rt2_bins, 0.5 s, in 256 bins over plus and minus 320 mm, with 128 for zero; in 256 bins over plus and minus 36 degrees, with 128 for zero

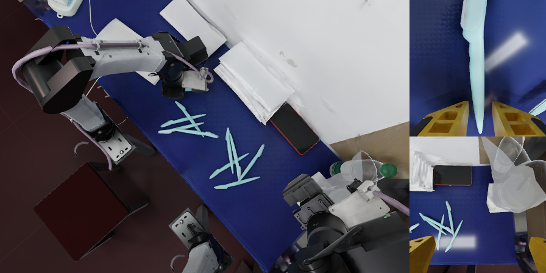R 276 -279 305, 48 -1 -88, -2 -100 0, 94. L 261 181 12, -3 -1 -100, -66 -75 2, 22. Camera 146 -80 812, 10 10 -99, 74 -67 0

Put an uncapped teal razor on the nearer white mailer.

0 128 128 128 128 128 128 0 128 126 143 128 129 128 194
